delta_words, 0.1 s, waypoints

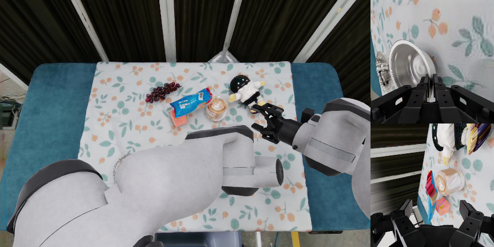R 241 701 291, -65 48 59, 22 86 -46, 76. L 26 820 124, -68 73 11, 72 69 -12, 6. Camera 865, 0 93 36, 100 0 0

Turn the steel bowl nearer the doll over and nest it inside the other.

R left 1 tipaway 0 close 1 L left 5 up 22 tipaway 0 close 6
